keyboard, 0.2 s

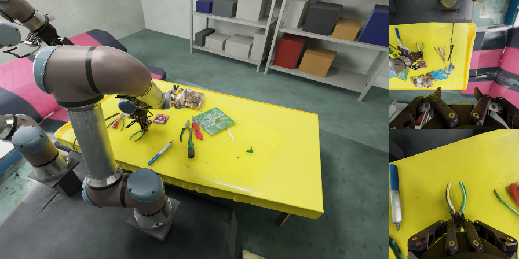R -284 797 833, 0 100 0, -79 0 61, 21. L -590 409 948, 21 87 44, -92 2 39, 88. Camera 823, 0 69 72, 100 0 0

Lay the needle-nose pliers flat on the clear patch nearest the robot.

R> f5 x21
